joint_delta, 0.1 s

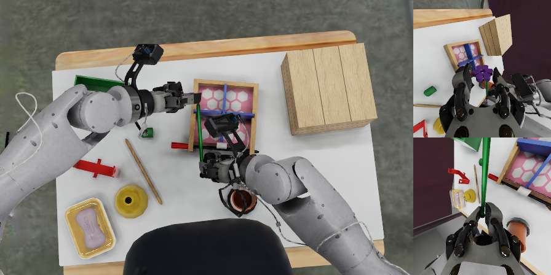R joints -81 -64 58 -111 -33 21 59, 327 -13 145, 25 63 -73, 24 -77 -58, 8. L joints 24 -56 -6 -78 -25 0 -31, 475 8 196, 21 -76 -62, -28 -65 70, 45. Camera 186 -9 1345, 17 -1 -99, -8 -100 0

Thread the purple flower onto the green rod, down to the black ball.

R497488499503500511491492 L504495495492491513510488
